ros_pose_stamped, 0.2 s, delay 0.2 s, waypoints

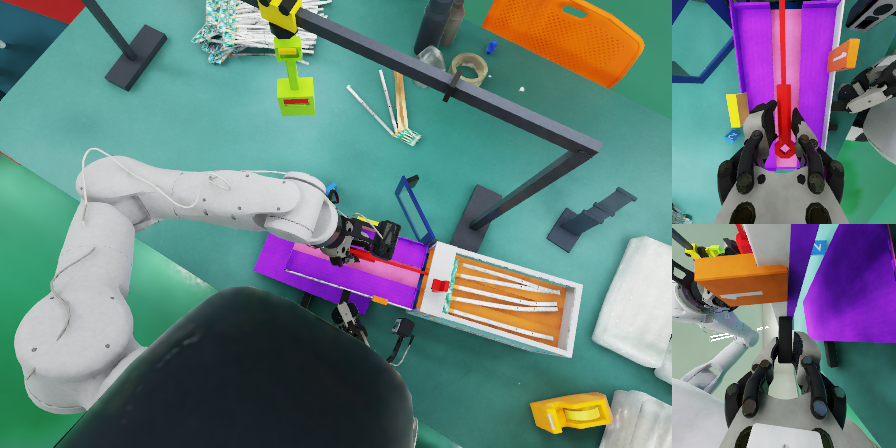R 228 -5 116, 58 81 -1, -1 -1 -100, 19. L 338 28 166, 11 -45 -89, -97 -25 0, 18. Camera 198 -7 982, 20 12 -97, 52 -85 0
right_pose: {position: {x: 0.2285, y: -0.0051, z: 0.1156}, orientation: {x: -0.677, y: 0.216, z: -0.214, w: 0.670}}
right_gripper: {position: 0.0193}
left_pose: {position: {x: 0.3382, y: 0.0279, z: 0.1658}, orientation: {x: 0.767, y: -0.596, z: 0.187, w: 0.148}}
left_gripper: {position: 0.0184}

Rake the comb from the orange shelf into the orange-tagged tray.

right_pose: {position: {x: 0.2288, y: -0.0080, z: 0.1152}, orientation: {x: -0.677, y: 0.218, z: -0.214, w: 0.669}}
right_gripper: {position: 0.0000}
left_pose: {position: {x: 0.3517, y: -0.0280, z: 0.1661}, orientation: {x: 0.767, y: -0.593, z: 0.191, w: 0.152}}
left_gripper: {position: 0.0000}
